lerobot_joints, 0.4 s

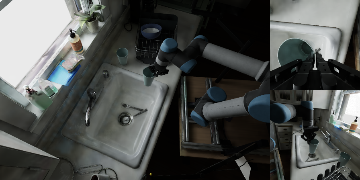R joints -216 -110 122 -109 -87 67, 386 -95 207, 13 -2 -99, -97 22 -13, 4. Camera 475 498 1142, 3 -45 -89, -100 -8 0
{"j1.pos": -215.7, "j2.pos": -109.6, "j3.pos": 121.9, "j4.pos": -109.2, "j5.pos": -86.9, "j6.pos": 67.0, "grip.pos": 5}

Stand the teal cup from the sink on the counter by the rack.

{"j1.pos": -235.9, "j2.pos": -110.7, "j3.pos": 132.5, "j4.pos": -118.7, "j5.pos": -86.9, "j6.pos": 67.7, "grip.pos": 0}
